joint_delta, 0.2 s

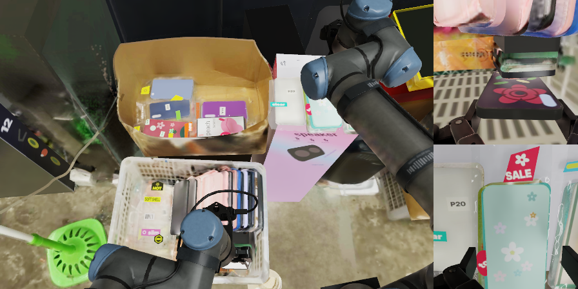R joints -79 -101 -95 -74 90 17, 572 -336 964, 0 0 -100, -12 -99 0, 87. L joints -115 -75 -141 -56 78 -14, 189 16 836, -12 -17 -98, -18 -96 19, 76. Camera 110 58 1762, 40 -7 -91, -17 -98 0

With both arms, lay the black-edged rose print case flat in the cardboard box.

R500500500500500500501 L559528523421456563460
